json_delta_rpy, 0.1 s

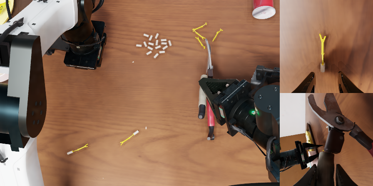R 308 -33 86, 65 66 -37, -30 -22 -93, 20. L 394 209 23, 3 0 -100, 99 -12 3, 25. Camera -8 -1 868, 36 11 -93, 6 -99 -10

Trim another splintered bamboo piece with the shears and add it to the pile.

{"right": {"grip": 0.00}, "left": {"position": {"x": -0.6, "y": -0.4, "z": -1.5}}}
